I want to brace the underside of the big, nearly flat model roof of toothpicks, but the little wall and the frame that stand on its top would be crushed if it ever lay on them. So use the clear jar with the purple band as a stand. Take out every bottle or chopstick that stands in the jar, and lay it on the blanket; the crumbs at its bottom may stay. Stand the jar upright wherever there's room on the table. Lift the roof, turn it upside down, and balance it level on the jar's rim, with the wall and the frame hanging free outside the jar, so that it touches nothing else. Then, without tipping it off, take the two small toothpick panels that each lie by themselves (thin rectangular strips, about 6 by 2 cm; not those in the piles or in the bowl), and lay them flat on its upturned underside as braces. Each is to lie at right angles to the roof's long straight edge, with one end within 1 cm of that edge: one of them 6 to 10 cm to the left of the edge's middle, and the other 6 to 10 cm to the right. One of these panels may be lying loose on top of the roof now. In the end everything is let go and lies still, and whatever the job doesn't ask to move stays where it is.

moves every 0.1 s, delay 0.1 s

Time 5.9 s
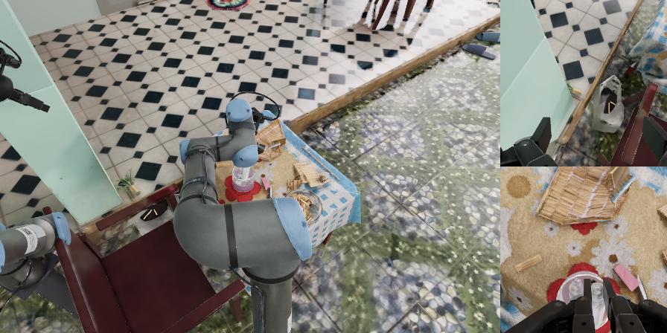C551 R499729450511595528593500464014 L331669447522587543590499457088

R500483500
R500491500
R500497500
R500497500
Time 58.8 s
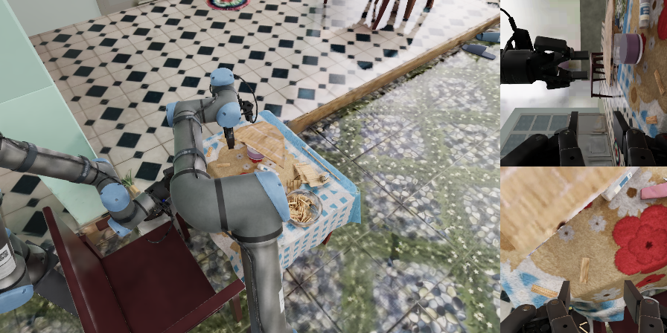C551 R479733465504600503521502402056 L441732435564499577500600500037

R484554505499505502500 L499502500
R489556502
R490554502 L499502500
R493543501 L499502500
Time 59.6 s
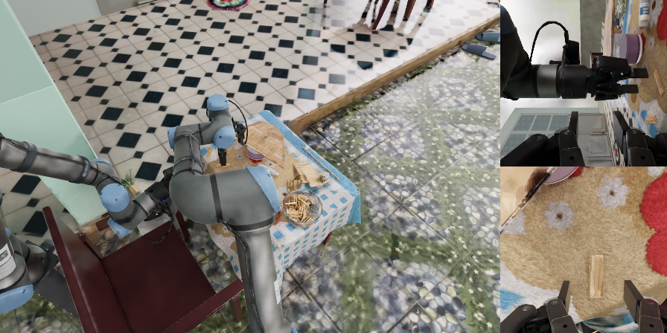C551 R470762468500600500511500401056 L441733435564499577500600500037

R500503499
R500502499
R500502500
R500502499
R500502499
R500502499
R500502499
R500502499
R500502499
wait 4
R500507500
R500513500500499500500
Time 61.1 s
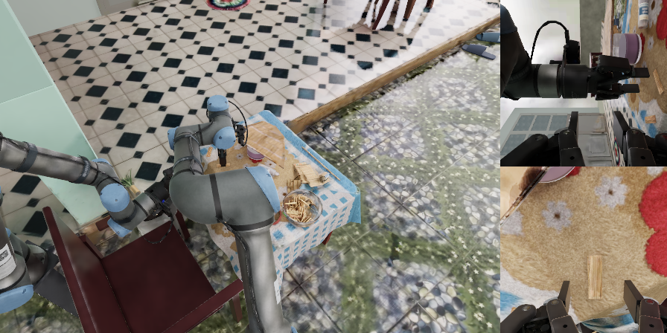C551 R470763468500600500511500401056 L441733435564500577500600500037

R500515499
R500512499500498500500
R500509499
R500507500
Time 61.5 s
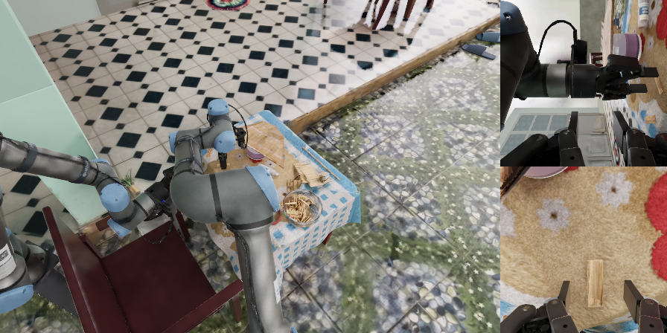C551 R470768467500600500512500401056 L441733435564500577500600500037

R500506500
R500506500
R500504500
hold
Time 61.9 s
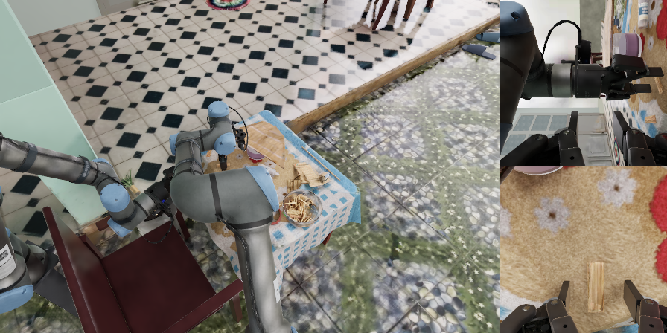C551 R470770467500600500513500401056 L441733435564500577500600500037

hold
hold
R500500500500500500460
R500500500500500500460
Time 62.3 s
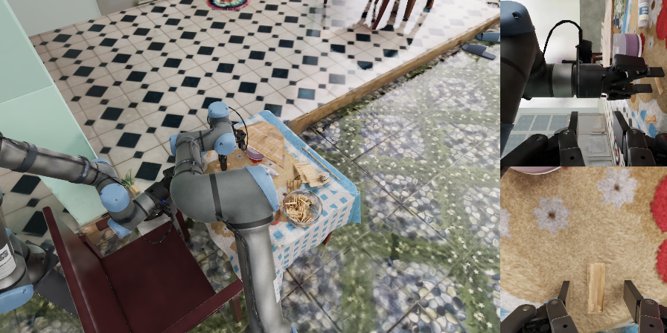C551 R470770467500600500513500401056 L441733435564500577500600500037

R500500500500500500460
R500500500500500500463
R500499500500500500479
R500500500500500500484
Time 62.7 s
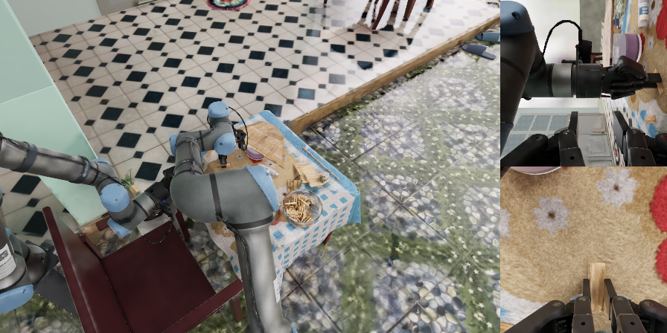C551 R470770467500600500513500401016 L441733435564500577500600500037

R500500500500500500484
R500500500500500500484
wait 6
R500493500
R500485500
R500474501
R499467502
R499470502
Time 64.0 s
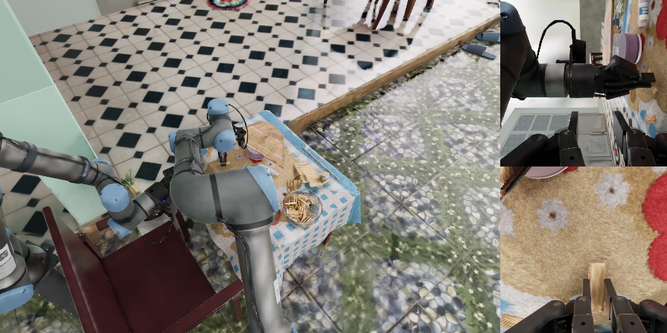C551 R470765467500600499513499401016 L441733435564500577500600500037

R499476501
R499487501
R499492501
R500497501
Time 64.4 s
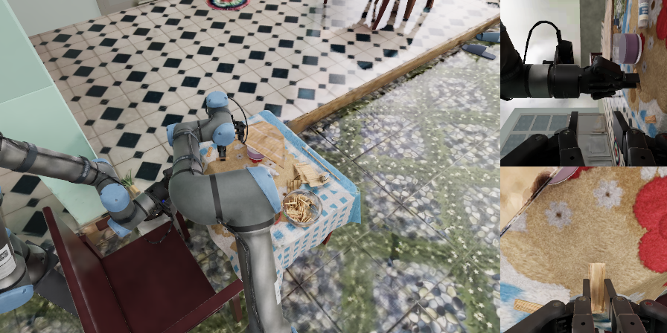C551 R470759467500600499513499401016 L441733435564500577500600500037

R500497501
R500497501
R500497501
R500497501
R500497501
R500497501
R500498501
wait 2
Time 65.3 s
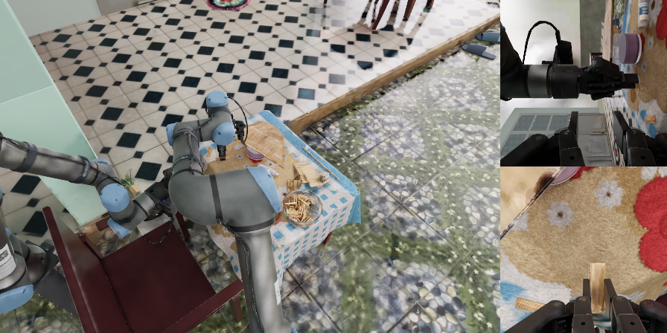C551 R470758467500600500513500401016 L441733435564500577500600500037

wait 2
R502492500500497500490
R504484499500494500490
R509470499500489500490
R512461499500485500490
R524457498500480500490
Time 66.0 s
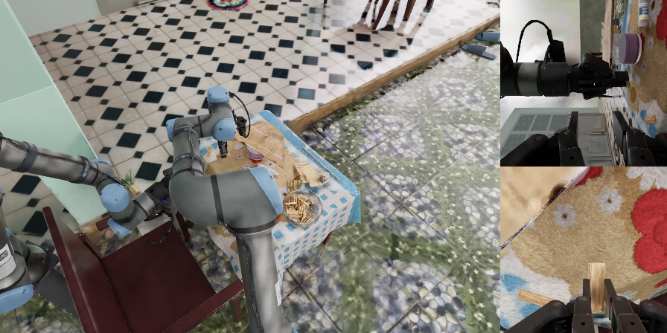C551 R472751467500600500522500402016 L441733435564500577500600500037

R534460497500478500490
R547475495500479500490
R553488495500482500490
R557499494500484500490
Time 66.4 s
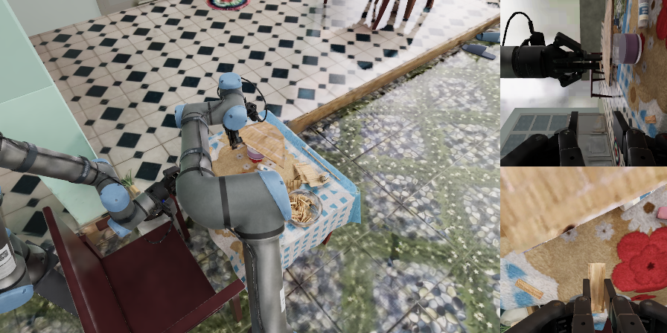C551 R485739466500600500546500411016 L441733435564500577500600500037

R558501494500484500490
R557502493500484500490
R558501494500484500490
R555502494500485500490
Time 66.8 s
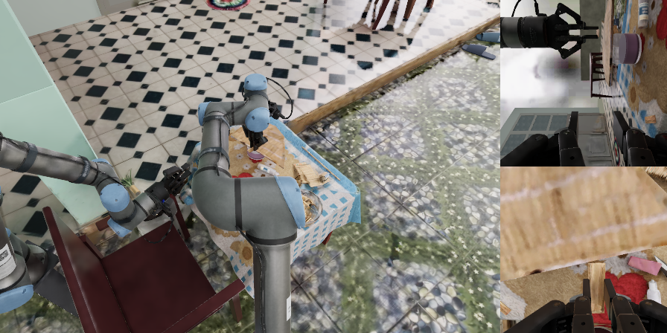C551 R506739464500600500563500423016 L441733435564500577500600500037

R553502495500485500490
R540508495500489500490
R530512497500492500490
R513518498500496500490
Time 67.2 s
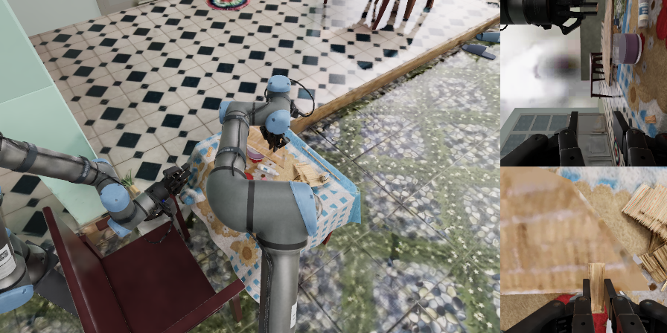C551 R523739462500600500575500434016 L441733435564500577500600500037

R506520499
R500518499
R500514500
R500509499
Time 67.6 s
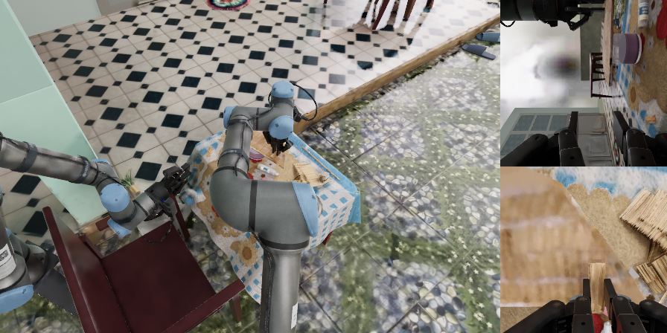C551 R525744462500600501577500436016 L441733435564500577500600500037

R500506499
R500504499
R500503500
R500503500
R500502500
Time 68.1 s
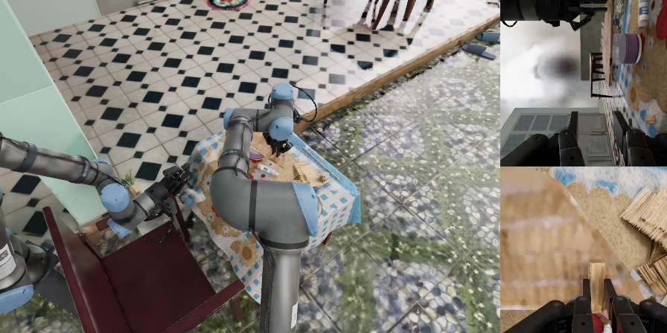C551 R525746462500600500577500436016 L441733435564500577500600500037

hold
hold
R500501500499500500514
R500500500499500500514
R500500500500500500514
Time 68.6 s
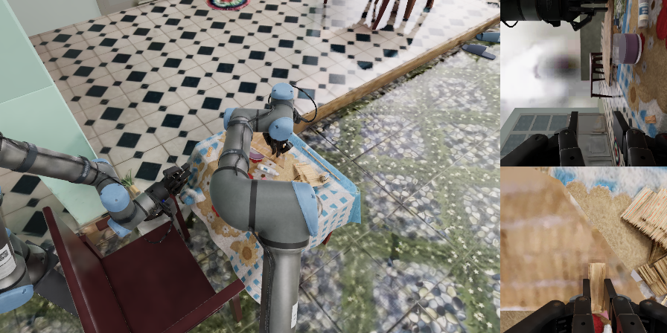C551 R525746462500600500577500436020 L441733435564500577500600500037

R500500500500500500506
R500492500
R500481500
R490478503500498500500
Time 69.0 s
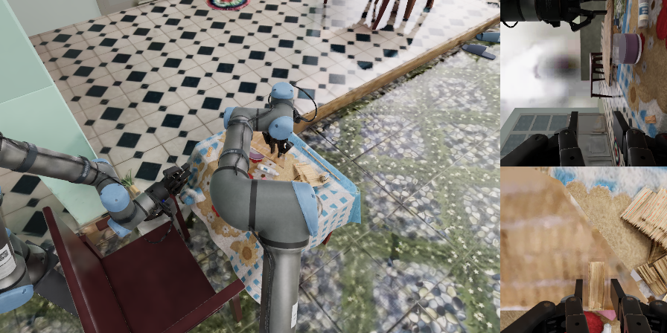C551 R525746462500600499577500436030 L441733435564500577500600500037

R481479507501495500500
R461488513501490500510
R450495517501487500510
R437499521500485500517
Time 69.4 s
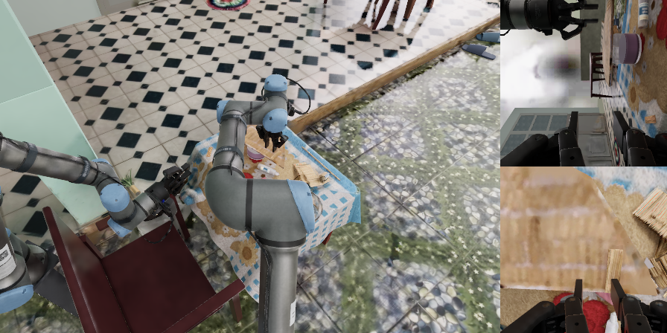C551 R517739465500600500582500442035 L441733435564500577500600500037

R434502522499484500509
R432502523500483500515
R432503523500483500508
R432503523500483500507
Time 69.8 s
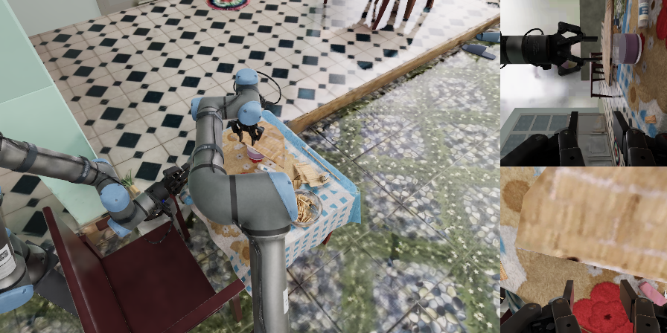C551 R493740473500600500592500460052 L441733435564500577500600500037

R432502524500483500500
R438509521500485500500
R444516519500488500500
R458530514500493500500
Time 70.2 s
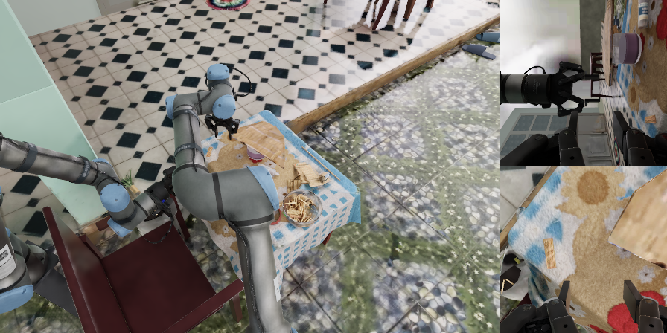C551 R472741481500600500598500478056 L441733435564500577500600500037

R467539511500497500500
R476545508
R478545507
R483535505
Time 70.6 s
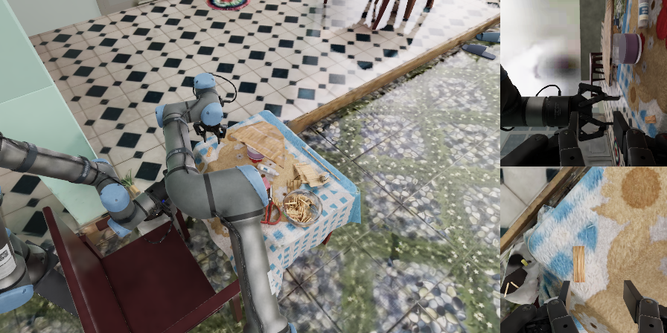C551 R458755486500600500599500484056 L441733435564500577500600500037

R487527503
R494513501
R498507500
hold
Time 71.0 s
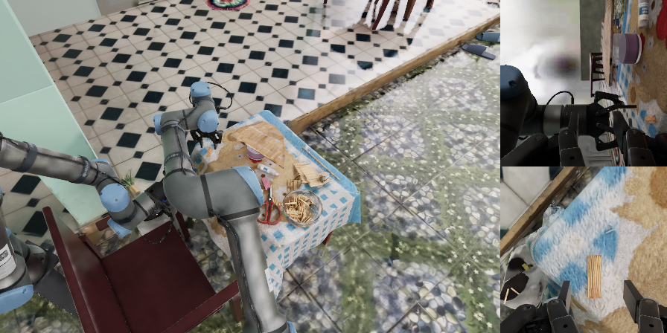C551 R454763487500600500599500484056 L441733435564500577500600500037

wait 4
R500506500
R499512500500499500500
R499514500
R499512500
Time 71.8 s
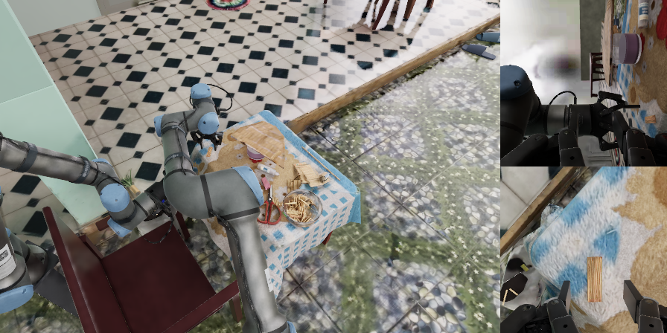C551 R454766487500600500599500484056 L441733435564500577500600500037

R499509500
R499507500
R499506500
R499506500
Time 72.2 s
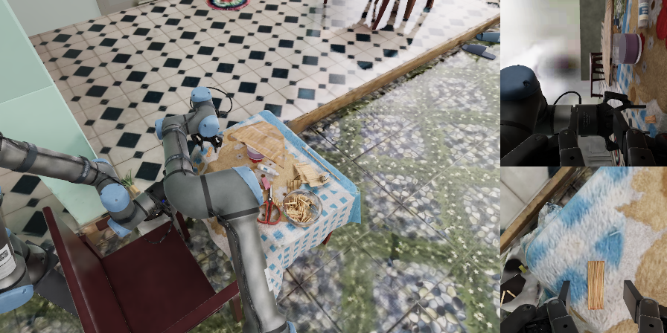C551 R454769487500600500599500484056 L441733435564500577500600500037

R500504500
hold
hold
hold
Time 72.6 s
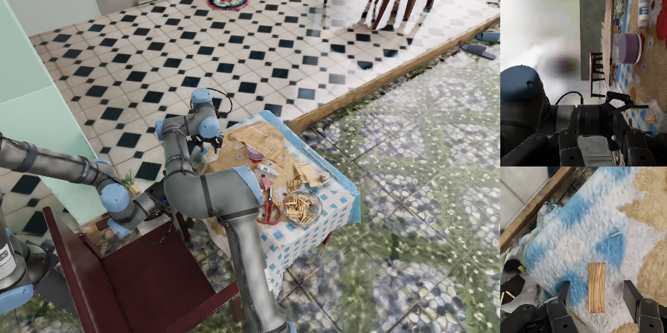C551 R454770487500600500599500484056 L441733435564500577500600500037

R500500500500499500460
R500500500500500500460
R500500500500500500460
R500500500500500500463
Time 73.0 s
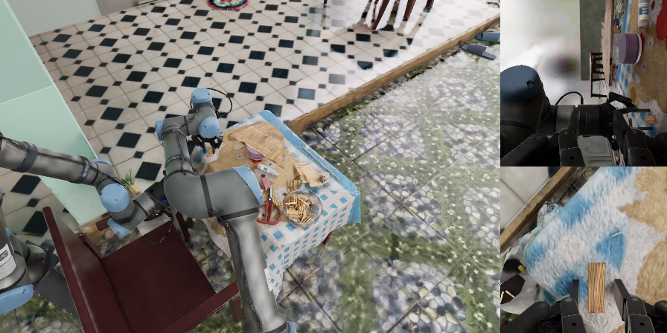C551 R454770487500600500599500485029 L441733435564500577500600500037

R499500499500500500479
R500498499500500500484
R500497500500500500484
R500497499500500500484
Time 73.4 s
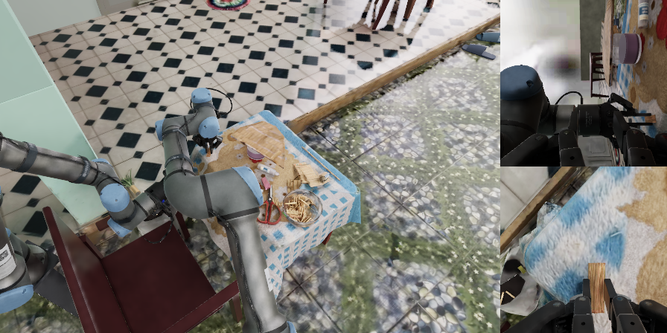C551 R454770487500600500599500485016 L441733435564500577500600500037

R500497500
hold
R499497501
R499498501
